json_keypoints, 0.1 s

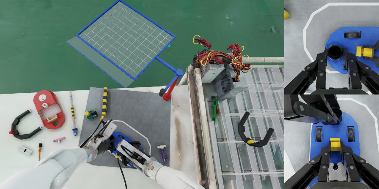R 498 90 41, 35 53 -77, 84 -55 1, 16. L 532 146 45, 29 -19 -94, -55 -84 0, 29. Camera 447 23 918, 34 -3 -94, 3 -100 4
{"right": {"points": [455.4, 26.5, 133.9, 482.6, 99.7, 41.0, 512.5, 80.2, 41.3]}, "left": {"points": [496.8, 169.0, 157.4, 518.4, 125.7, 44.9, 545.2, 166.6, 45.0]}}

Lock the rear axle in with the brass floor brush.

{"right": {"points": [455.9, 26.4, 133.0, 476.7, 103.7, 40.1, 519.2, 76.0, 40.4]}, "left": {"points": [495.0, 166.4, 157.3, 524.0, 134.4, 44.9, 535.0, 151.1, 44.8]}}
